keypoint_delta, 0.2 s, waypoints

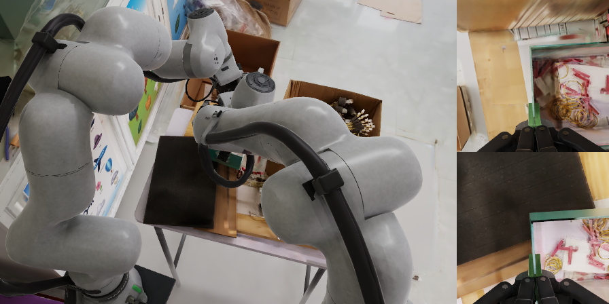R -17 1036 653, -25 97 5, 36 4 93, 1. L 19 1040 816, 26 95 -16, -34 -6 -94, 1. Camera 1136, 0 84 54, 100 0 0

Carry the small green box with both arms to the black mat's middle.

R478499477506502499498501492 L454497471509501518503499511
